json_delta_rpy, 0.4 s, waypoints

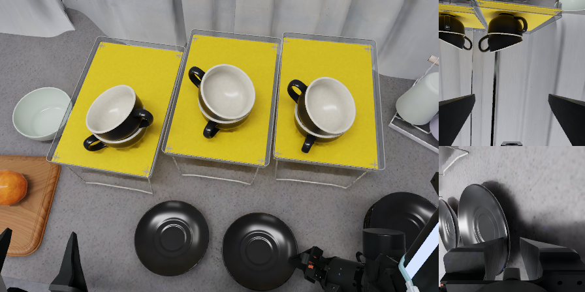R 239 -151 22, 30 64 -70, -24 -66 -71, 22. L 241 234 289, 99 -10 -13, 9 99 -7, 90. Camera 149 -9 752, 43 1 -90, -2 -100 -2

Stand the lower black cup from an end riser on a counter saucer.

{"right": {"position": {"x": -8.3, "y": 6.8, "z": 2.9}, "rotation": {"roll": 2.9, "pitch": 1.0, "yaw": 1.3}, "grip": 0.25}, "left": {"position": {"x": 0.0, "y": 0.0, "z": 0.1}}}
